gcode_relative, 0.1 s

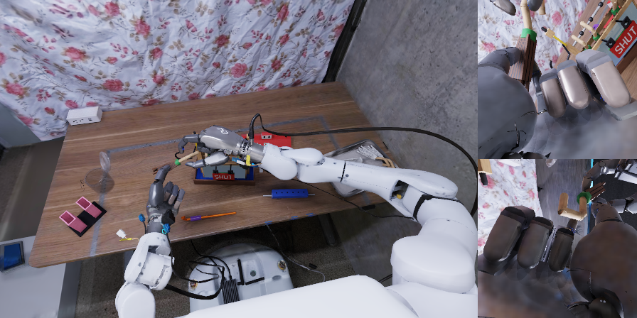R 453 117 317, -1 87 -50, -81 -31 -50, 28, tips -46 -136 236, -45 -174 240, -20 -140 138, -1 -141 133, 16 -150 128. L 449 175 293, 74 -54 40, 43 -8 -90, 7, tips -77 155 208, -83 182 217, -43 153 124, -25 150 119, -9 162 112. Camera 41 38 878, 56 -10 -83, -18 -98 0

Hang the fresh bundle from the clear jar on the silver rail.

T1 G91 G1 X-0.4 Y0.1 Z0.5 A0.5 B-0.1 C0.5 S0.0
T1 M100 (thumb) 5.2 -10.4 -4.5
T1 M100 (index) 4.1 10.1 -4.7
T2 G91 G1 X0.0 Y0.0 Z0.0 A0.0 B0.0 C0.0 S0.0
